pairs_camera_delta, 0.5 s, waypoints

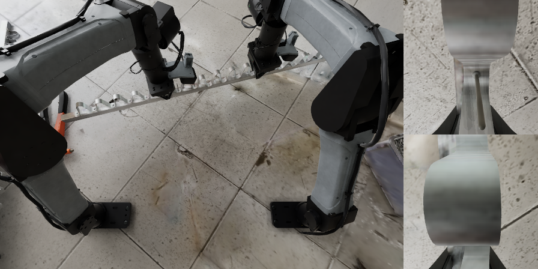R 189 -211 558, 9 29 95, 28 91 -30, 23. L -112 -130 521, 6 31 95, 29 91 -31, 19. Camera 547, -1 -30 -95

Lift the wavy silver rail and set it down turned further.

R: position x=-39 y=+35 z=+5 rotation rx=+0.3 ry=+7.4 rz=+14.3 grip=-10 | L: position x=-50 y=-44 z=+47 rotation rx=+1.7 ry=+7.2 rz=+15.2 grip=-12
